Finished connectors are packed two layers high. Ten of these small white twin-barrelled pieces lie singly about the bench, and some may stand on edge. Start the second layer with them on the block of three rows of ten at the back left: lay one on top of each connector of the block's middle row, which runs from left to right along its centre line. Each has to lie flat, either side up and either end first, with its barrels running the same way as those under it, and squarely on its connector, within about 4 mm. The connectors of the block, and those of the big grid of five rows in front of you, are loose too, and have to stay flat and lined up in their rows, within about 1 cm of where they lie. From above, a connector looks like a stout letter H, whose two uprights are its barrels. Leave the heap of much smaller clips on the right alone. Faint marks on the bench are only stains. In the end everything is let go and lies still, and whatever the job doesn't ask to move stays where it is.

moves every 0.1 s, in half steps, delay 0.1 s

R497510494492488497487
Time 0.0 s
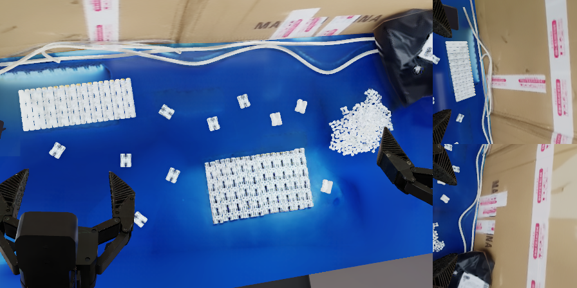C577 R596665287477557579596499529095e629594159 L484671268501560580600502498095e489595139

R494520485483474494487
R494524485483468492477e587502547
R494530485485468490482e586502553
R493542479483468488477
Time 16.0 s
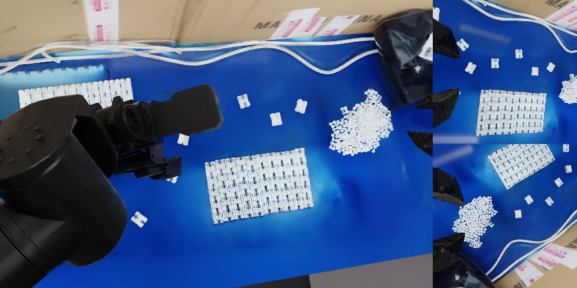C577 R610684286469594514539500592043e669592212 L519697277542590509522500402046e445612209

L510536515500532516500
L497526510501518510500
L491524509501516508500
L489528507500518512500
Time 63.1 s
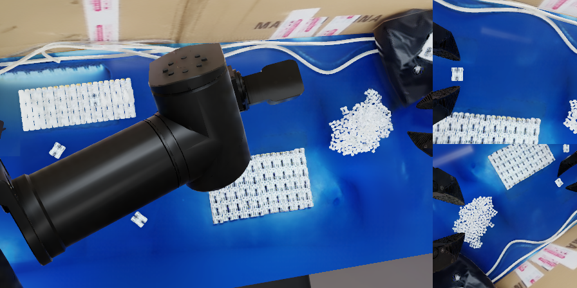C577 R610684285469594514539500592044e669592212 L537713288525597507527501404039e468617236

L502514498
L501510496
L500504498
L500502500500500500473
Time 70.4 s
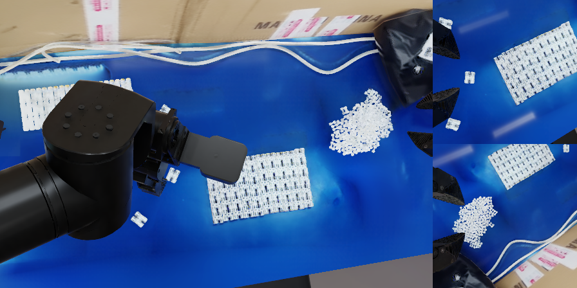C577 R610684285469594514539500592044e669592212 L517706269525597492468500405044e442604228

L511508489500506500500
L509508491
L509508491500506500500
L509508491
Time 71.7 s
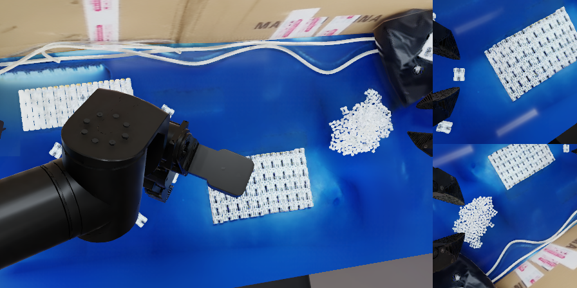C577 R610684285469594514539500592044e669592212 L520711266524597491462500408042e445606229

L500516498
L499512496
L499512496
L501514496
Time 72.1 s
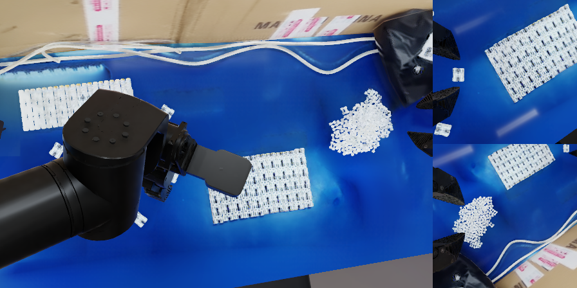C577 R610684285469594514539500592044e669592212 L520713267524597491462500408041e446607229

L501510496
L501506496
L502502496500500500472
L502502496500500500471
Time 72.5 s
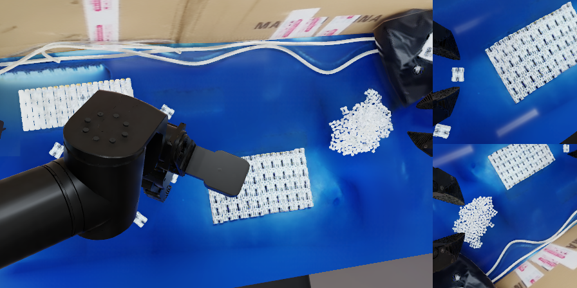C577 R610684285469594514539500592044e669592212 L520715267524597490462500408038e446607229

L502502496500500500478
L500500498500500500492
L500500498500500500494
L500500498500500500494
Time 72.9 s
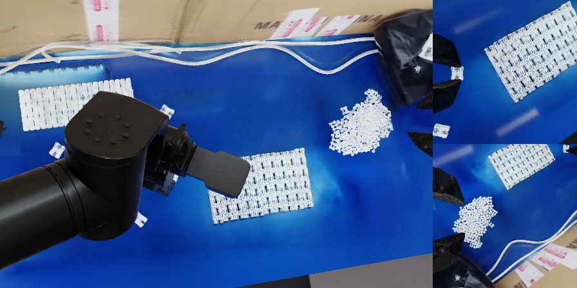C577 R610684285469594514539500592044e669592212 L520715266524597490462500408019e446607229

L498500500500500500494
L498500500500500500504
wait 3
L500482500
L500464500
L482450518502490500500
L461444537502478500500
L446458544502476500500
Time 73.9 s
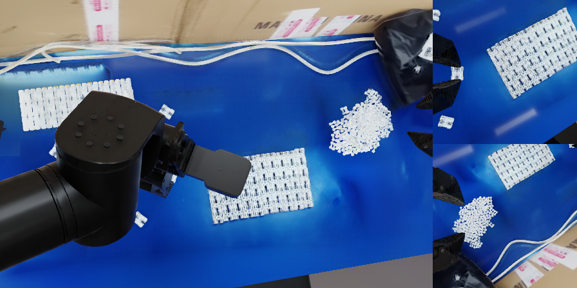C577 R610684285469594514539500592044e669592212 L518708266524597491467500406019e443605228

L444474547502480500500
L440482547500480500500
L459488533502486500500
L457492535502486500500
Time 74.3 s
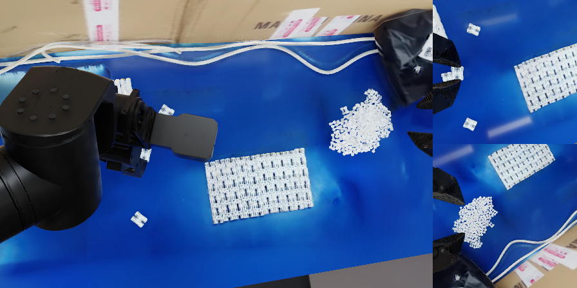C577 R610684285469594514539500592044e669592212 L507703274525597494480500402019e437600225

L451494538500484500500
L435496548502480500500
L457496533502488500500
L456500531502486500500
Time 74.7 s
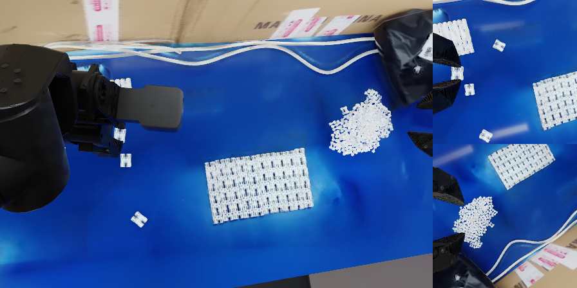C577 R610684285469594514539500592044e669592212 L497702281526597498491500400019e435598224

L451504536500482500500
L434508546500480502500
L457504533500488500500e501504494
L464510530502486500500e505510495
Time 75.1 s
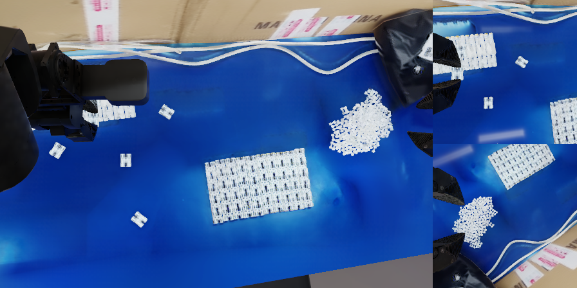C577 R610684285469594514539500592044e669592212 L487704287525597500502500400019e434597224

L471520522500484498500
L469522518500486500500
L475518519500488500500
L484514516500490498500
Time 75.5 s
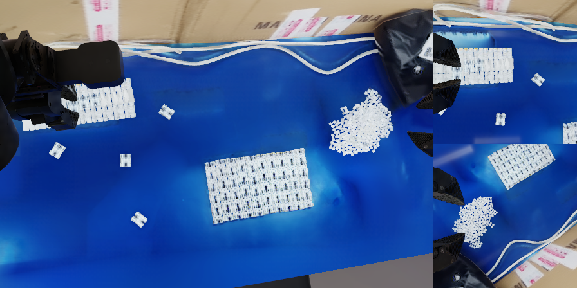C577 R610684285469594514539500592044e669592212 L480707292525597503512500401019e435598223

L486510514500492500500
L493506509
L501506506
L505510505
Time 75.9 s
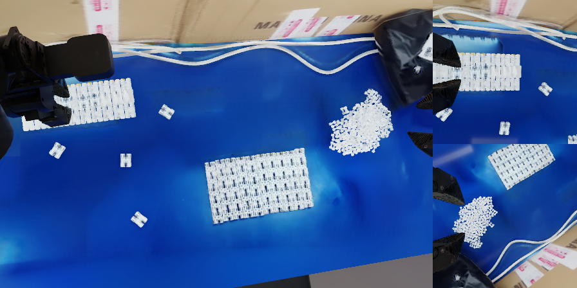C577 R610684285469594514539500592044e669592212 L478709293525597504516500401019e436599224

L507512505
L506508503
L506508501
L510508501
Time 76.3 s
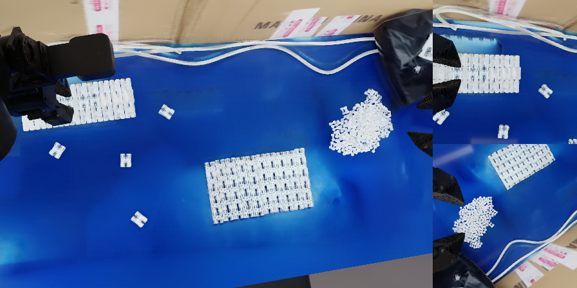C577 R610684285469594514539500592044e669592212 L478711294525597504517500401019e437600225

L510506501
L506502501
L500502500
hold
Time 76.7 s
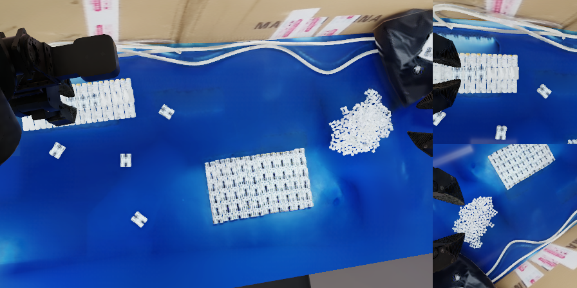C577 R610684285469594514539500592044e669592212 L479712294525597504517500401019e438601225

L502500500500500500514
L502500502500500498510
L502500502500500498507
hold
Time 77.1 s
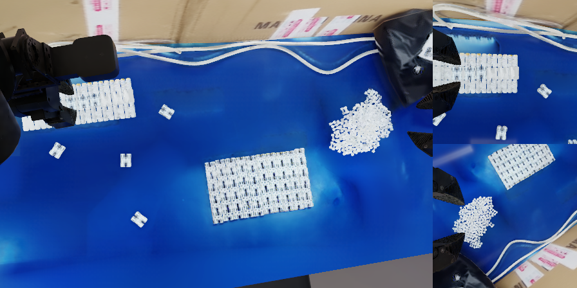C577 R610684285469594514539500592044e669592212 L479712294525597504516500401027e438601225

hold
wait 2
L500484500
L500468500
L495468489500516502512
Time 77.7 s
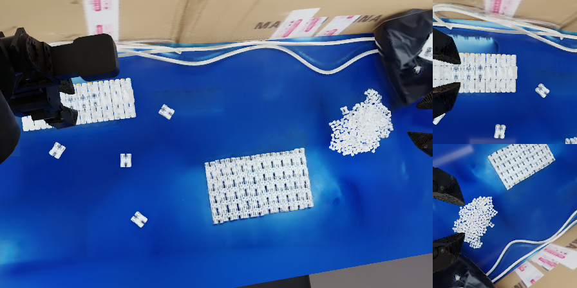C577 R610684285469594514539500592044e669592212 L480711294526597504517500401028e437600225

L492474481502532500512
L488484468502536500509
L481492461500536502500
L483498458500538502500
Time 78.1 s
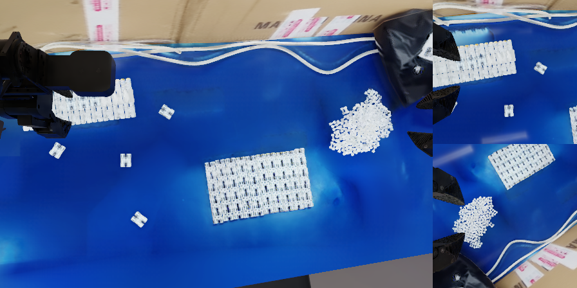C577 R610684285469594514539500592044e669592212 L479706289526596499495500400039e433596223

L483502458500538502500
L483506460500534502500
L484508468500528502500
L485506474500522502500
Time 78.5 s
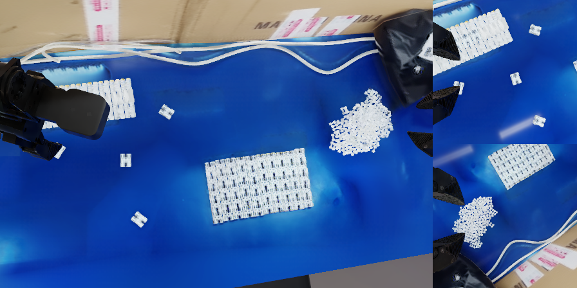C577 R610684285469594514539500592044e669592212 L477706281525597493469501405039e431593222

L490504487500510502500
L491506493500508500500
L491510493500512500500
L493512493500512502500
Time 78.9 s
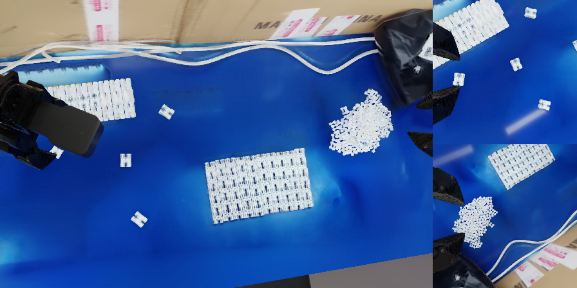C577 R610684285469594514539500592044e669592212 L475708277524597490460501408039e431593222

L497512494500512502500
L495512491500514500500
L493512491500512500500
L494506497500506502500
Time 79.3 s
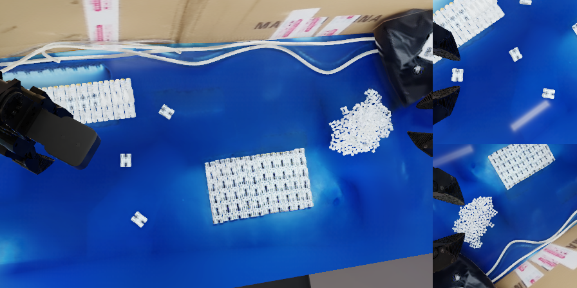C577 R610684285469594514539500592044e669592212 L475710276523597488452501412039e432593223

hold
hold
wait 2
L498506500
L498512500
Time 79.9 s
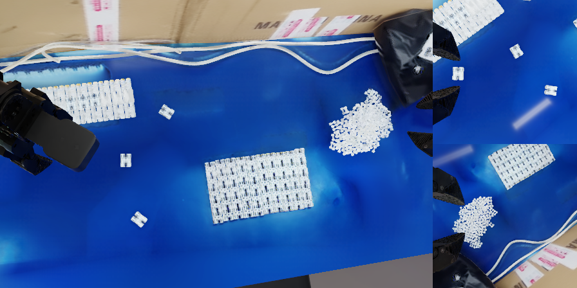C577 R610684285469594514539500592044e669592212 L475711275522597488450500413039e432594223

L498516500
L498514500500502500500
L498514498
L498514498
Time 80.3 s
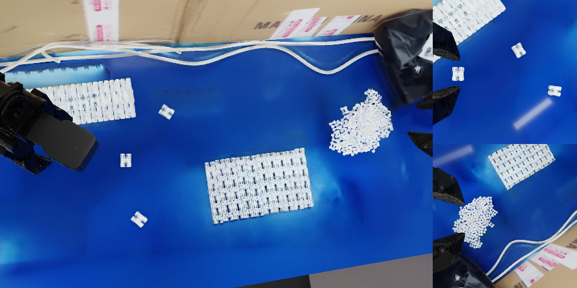C577 R610684285469594514539500592044e669592212 L474713276522597488450500414039e433595224

L500510498
L500504498
L501502496498500500473
L501502496498500500473
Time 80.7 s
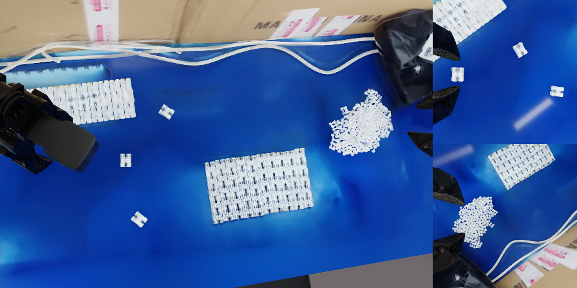C577 R610684285469594514539500592044e669592212 L474715276522597488450500414036e434596225

L500502498500500500480
L500500498500500500492
L500500498500500500494
L498500498500500500494
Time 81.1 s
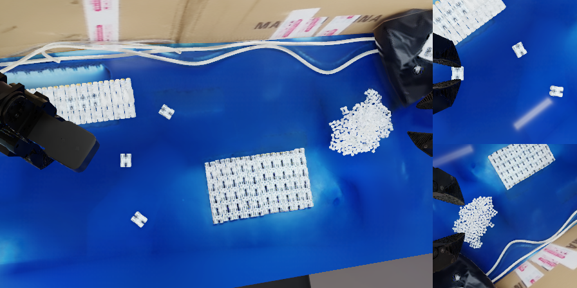C577 R610684285469594514539500592044e669592212 L474715276522597487450500414019e434596225

L498500498500500500494
L500500500500500500504
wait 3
L500482500
L500464500
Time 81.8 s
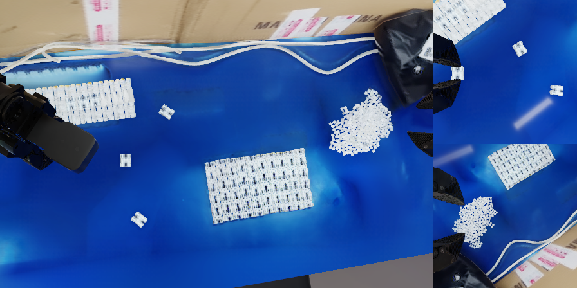C577 R610684285469594514539500592044e669592212 L474714275522597487449500414019e433595224

L498460514500484500500
L498462530502468500500
L497474536502464500500
L499484536500462498500
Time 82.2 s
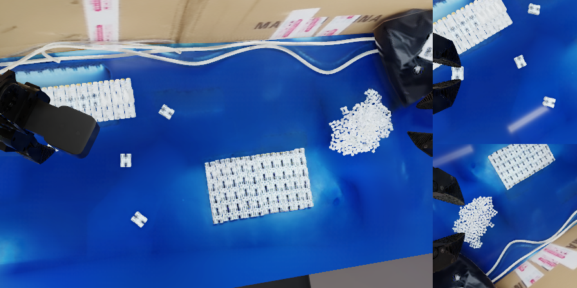C577 R610684285469594514539500592044e669592212 L474708278523597490463500407019e431593222

L499492542500462498500
L498496544500464500500
L503500543502464500500
L501504540502464500500
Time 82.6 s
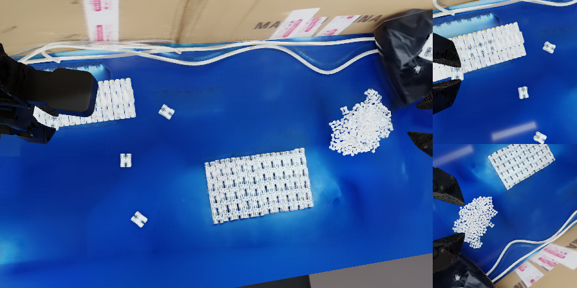C577 R610684285469594514539500592044e669592212 L473706286525597497490500401019e432594222

L503502523500478498500
L502506518500480498500
L497514520500474500500
L500514518500476500500
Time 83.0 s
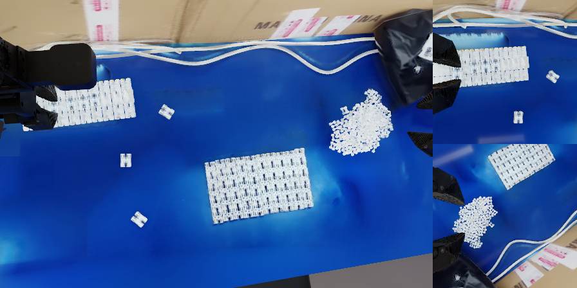C577 R610684285469594514539500592044e669592212 L473708291526597503509500400019e433596223

L503512508500488500500
L503512504e510516497
L504514502e512516498
L504510501
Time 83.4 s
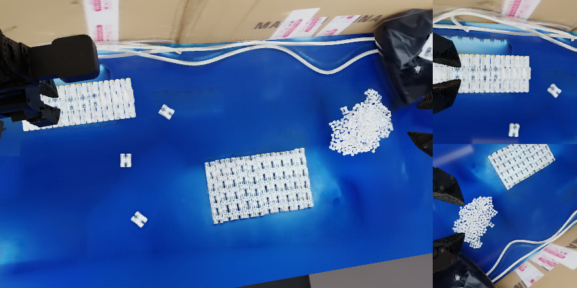C577 R610684285469594514539500592044e669592212 L473710293525597504516500401019e435599223

L504508501
L507508505
L505504505
hold
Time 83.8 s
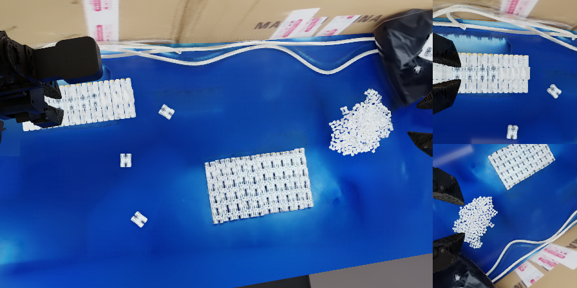C577 R610684285469594514539500592044e669592212 L475712293525597504517500401019e437600223

hold
hold
L500500502500500500514
L500500502500500500510
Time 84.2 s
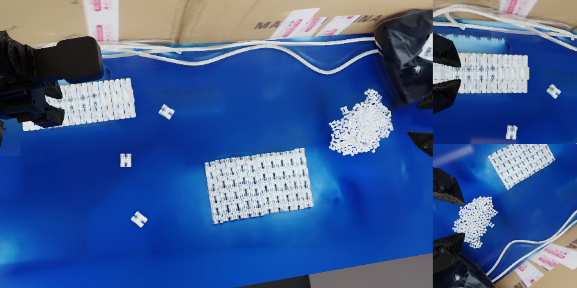C577 R610684285469594514539500592044e669592212 L475712293525597504517500401020e437600223

L500500500500500500507
hold
hold
hold
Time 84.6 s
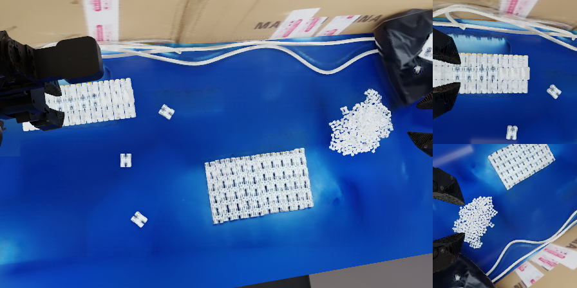C577 R610684285469594514539500592044e669592212 L475712293525597504517500401028e437600223

hold
L500484500
L500468500
L518462488500504500512
L537462477502506500512
L553476462502508498509
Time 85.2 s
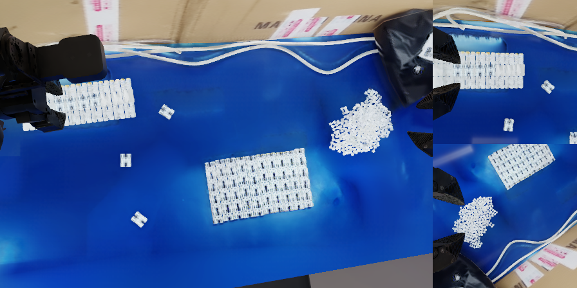C577 R610684285469594514539500592044e669592212 L477706292525597504515500401033e435598222

L557490451498508498500
L551498450498508500500
L552502454500508500500
L550508452498506500500
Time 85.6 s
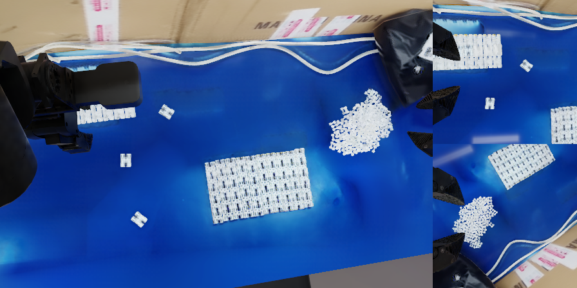C577 R610684285469594514539500592044e669592212 L487704284525597503510501401039e434598219

L550508456498506500500
L534506470
L525512477
L521518480500504500500
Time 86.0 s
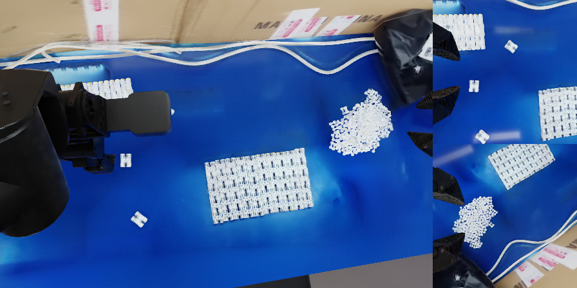C577 R610684285469594514539500592044e669592212 L495705277525597502507501400039e435600218

L523520481
L516516484
L512514487
L510512487498502500500
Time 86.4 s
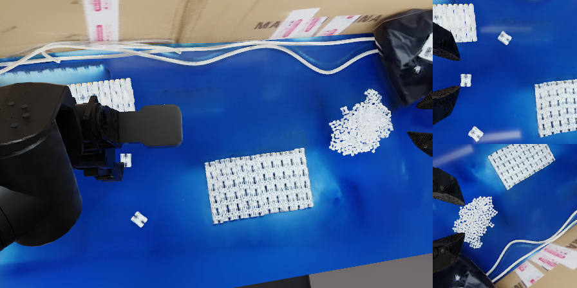C577 R610684285469594514539500592044e669592212 L499708275526597502505501400039e436602218

L510512487
L509512489
L511510489500502500500
L507508491
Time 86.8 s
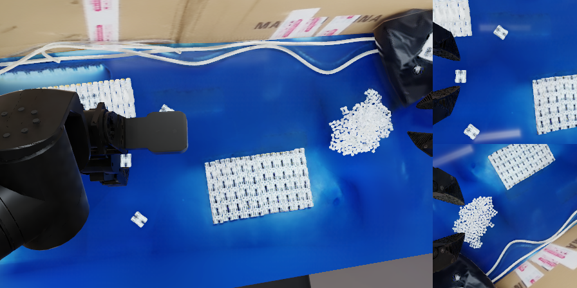C577 R610684285469594514539500592044e669592212 L501710273526597501504500400039e437603218

L503506494
L501502496
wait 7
L498508500
L498514500
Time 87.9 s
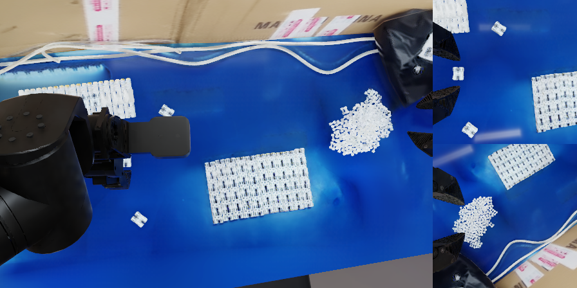C577 R610684285469594514539500592044e669592212 L501711272526597501503500400039e438604218

L500516498
L502514498
L502514500
L502514500
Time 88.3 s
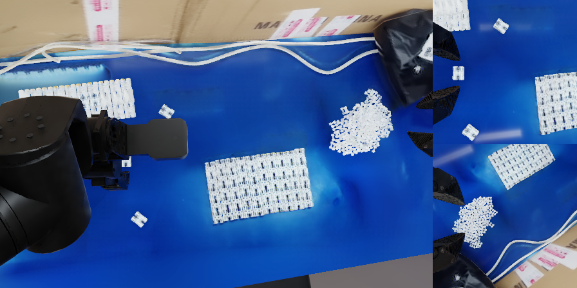C577 R610684285469594514539500592044e669592212 L501714272526597501503500400039e439604218

L502508500
L502504500
L504502501500498500473
L504500501500498500473
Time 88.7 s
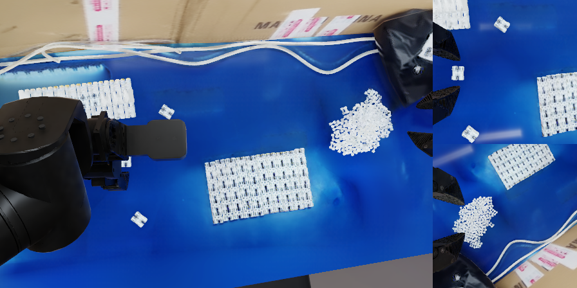C577 R610684285469594514539500592044e669592212 L501715272525597501504500400036e439605218

L504498501500500500480
L504498502500500498492
L502500502500500498494
L498500502500500500494
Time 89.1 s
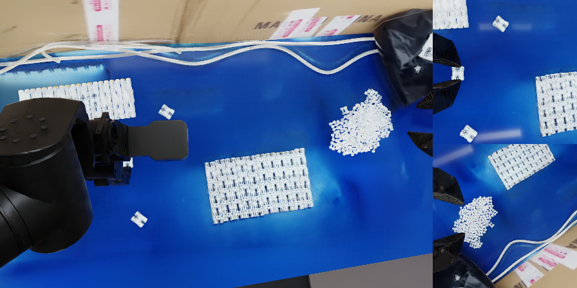C577 R610684285469594514539500592044e669592212 L501715272526597501504500400019e439605218

L498500500500500500494
L500500500500500500504
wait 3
L500482500
L500464500
L480452518500496500500
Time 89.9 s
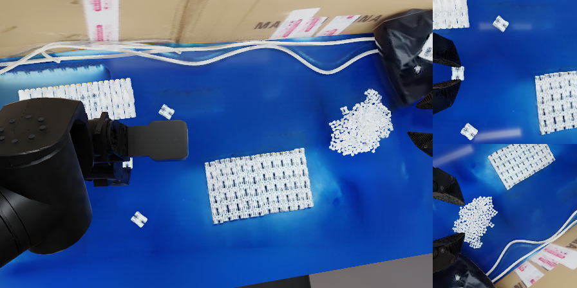C577 R610684285469594514539500592044e669592212 L501713271526597501504500400019e438604217

L460448531502494500500
L442462543502492500500
L440478543502494500500
L434486546502494502500
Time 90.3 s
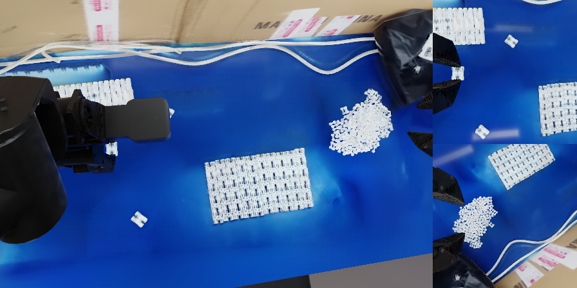C577 R610684285469594514539500592044e669592212 L493705276526596502507500400019e434599217

L458492529
L458496531502496500500
L449502534500494500500
L430502545500492502500
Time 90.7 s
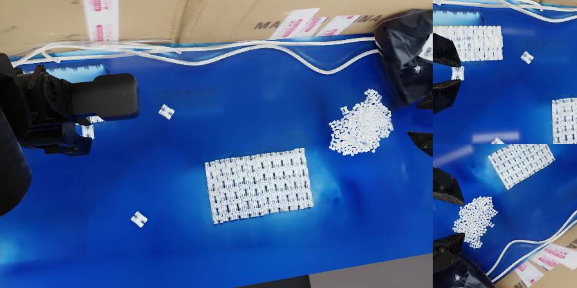C577 R610684285469594514539500592044e669592212 L484704282526597502510500401019e432597218

L458500531
L464510526502496500500
L469518522500496500500
L463520523500494500500
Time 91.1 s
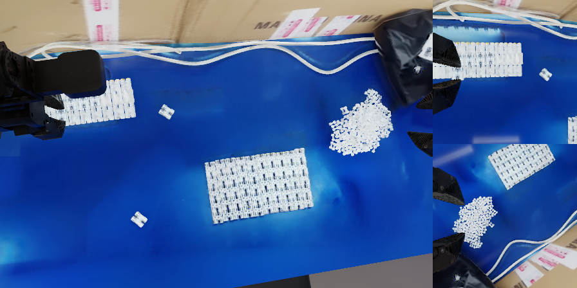C577 R610684285469594514539500592044e669592212 L475706288525597503513500401019e432596219

L475514521
L478512517500496500500
L484508516
L493504511
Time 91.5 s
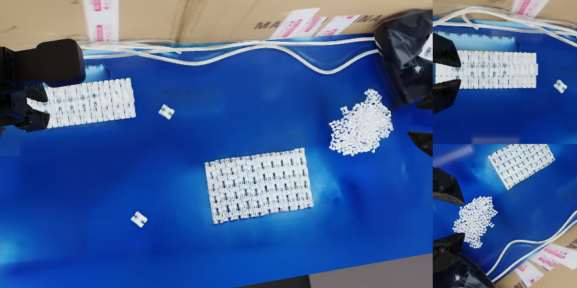C577 R610684285469594514539500592044e669592212 L469709291525597504516500401019e434597221

L499506506e506510497
L504510502
L506516499
L504512499
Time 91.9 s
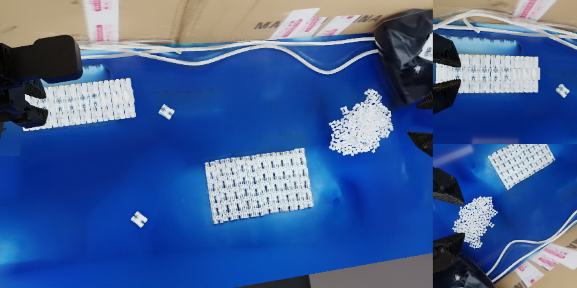C577 R610684285469594514539500592044e669592212 L469711293526597504516500401019e435599221

L506508501
L508510499
L508508499
L504504499
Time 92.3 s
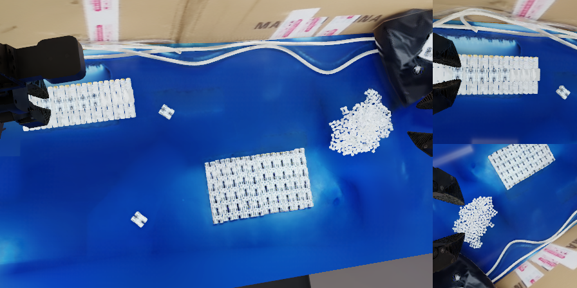C577 R610684285469594514539500592044e669592212 L470712293526597504517500401019e436600222

hold
hold
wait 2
L500502498500500500514
L500502498500500500510
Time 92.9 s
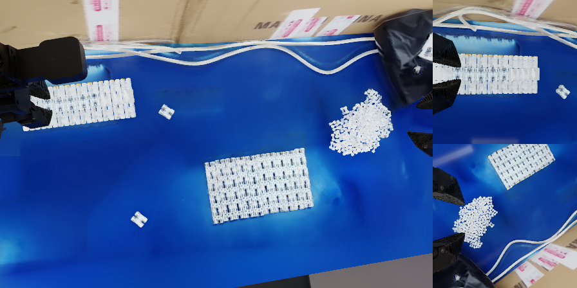C577 R610684285469594514539500592044e669592212 L470712293526597504516500401020e436600222

L500502498500500500507
hold
hold
hold
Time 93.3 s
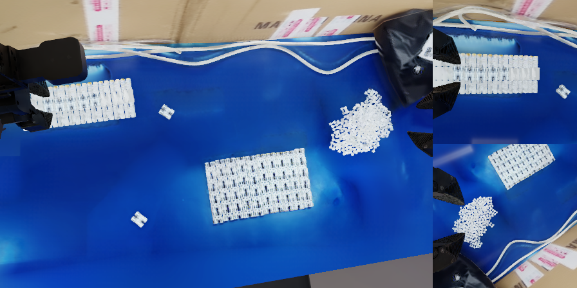C577 R610684285469594514539500592044e669592212 L470713293526597504517500401028e436600222

hold
L500484500
L500468500
L518458502500486502512
L536458505501472504512
L562466502500468502509
